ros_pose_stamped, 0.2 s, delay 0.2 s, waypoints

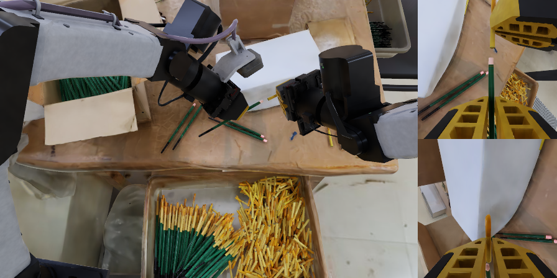R 402 -58 115, 58 49 -65, -54 -37 -76, 4. L 360 23 119, 4 -64 -76, -72 -54 42, 5. Camera 58 5 651, 39 12 -91, 14 -99 -7
right_pose: {position: {x: 0.4017, y: -0.0583, z: 0.1155}, orientation: {x: -0.812, y: 0.408, z: -0.161, w: 0.384}}
right_gripper: {position: 0.0040}
left_pose: {position: {x: 0.3598, y: 0.0227, z: 0.1186}, orientation: {x: 0.865, y: -0.365, z: 0.151, w: 0.309}}
left_gripper: {position: 0.0048}

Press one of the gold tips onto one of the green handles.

right_pose: {position: {x: 0.3991, y: -0.0486, z: 0.1194}, orientation: {x: -0.810, y: 0.407, z: -0.163, w: 0.388}}
right_gripper: {position: 0.0000}
left_pose: {position: {x: 0.3591, y: 0.0224, z: 0.1184}, orientation: {x: 0.864, y: -0.371, z: 0.147, w: 0.308}}
left_gripper: {position: 0.0000}
